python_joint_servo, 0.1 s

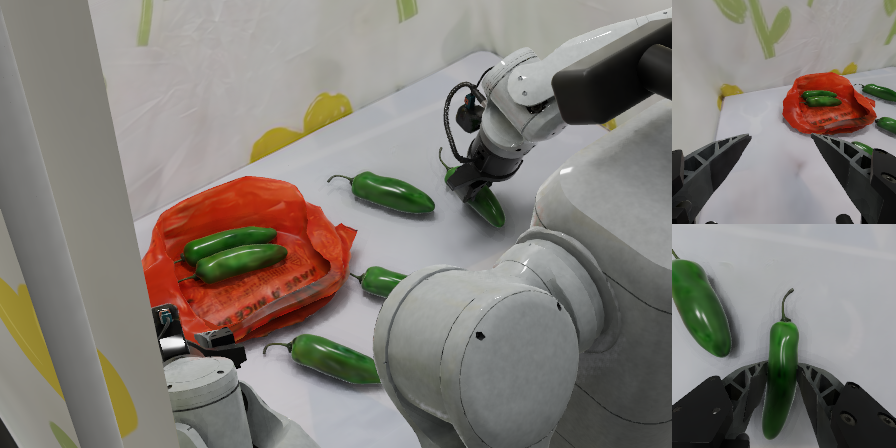R joints -13 -29 -17 -111 128 21 -57, 409 -248 26, 34 -9 -94, -5 -100 7, 33. L joints 119 -77 -122 -134 0 48 -46, 358 296 141, 78 -23 -58, -29 -96 -2, 79. Camera -296 558 1035, 55 -43 -71, -61 -79 0
right.servo_j([-0.231, -0.498, -0.293, -1.934, 2.234, 0.360, -0.998])
right.gripper.move(0.033)
left.servo_j([2.080, -1.336, -2.129, -2.342, -0.004, 0.838, -0.801])
left.gripper.move(0.079)

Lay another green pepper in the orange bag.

right.servo_j([-0.215, -0.485, -0.284, -1.953, 2.254, 0.376, -1.016])
right.gripper.move(0.020)
